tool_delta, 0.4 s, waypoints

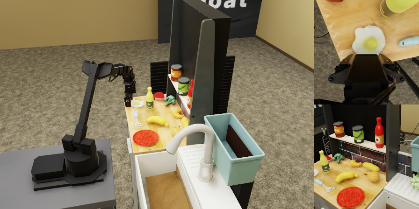R -135 646 1077, 0 100 1, -4 1 -100, 56. Camera 661, 0 53 85, 100 1 0

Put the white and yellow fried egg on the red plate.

R505502502498500499490
